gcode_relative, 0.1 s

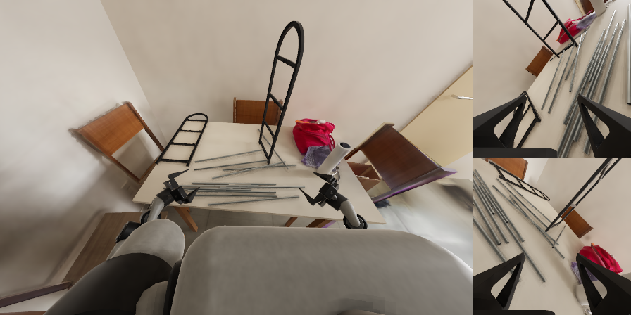R 390 -252 120, 82 53 -19, 53 -61 59, 89. L 389 252 117, 78 -62 -12, -50 -49 -71, 89. Base. Camera 68 61 599, 69 0 -72, 2 -100 2

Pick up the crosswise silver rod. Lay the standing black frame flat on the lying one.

M100 (base) 5.3 -1.0 0.0
